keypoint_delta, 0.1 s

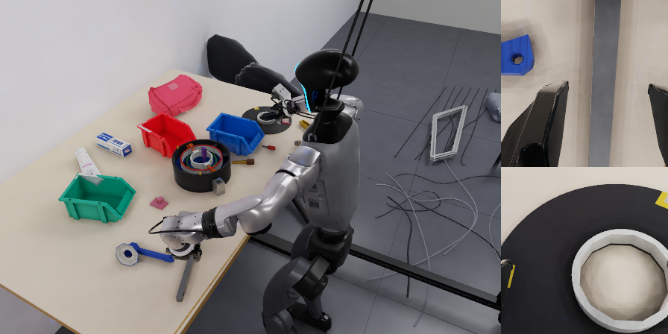R 69 829 1327, -76 47 44, 51 4 86, 81. L -153 837 652, 5 95 31, 99 -1 -15, 42. Camera 881, 0 64 77, 100 0 0

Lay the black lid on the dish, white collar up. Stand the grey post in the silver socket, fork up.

R511511507506510516524502515 L499498499504501500495500500
